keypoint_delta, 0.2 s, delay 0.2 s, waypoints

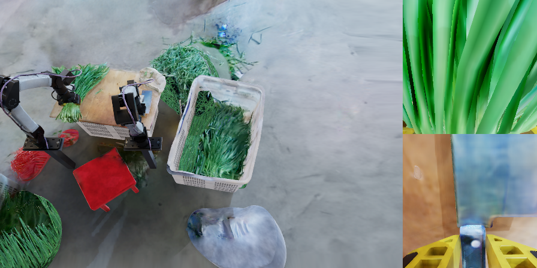R -362 1305 793, -2 100 0, 100 2 -1, 21. L -767 1294 862, -1 100 1, 99 1 11, 57. Camera 1333, 0 89 46, 100 0 0

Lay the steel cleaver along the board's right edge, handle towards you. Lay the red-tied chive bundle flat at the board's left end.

R500506497526500497483499497 L500500498461500488539500497
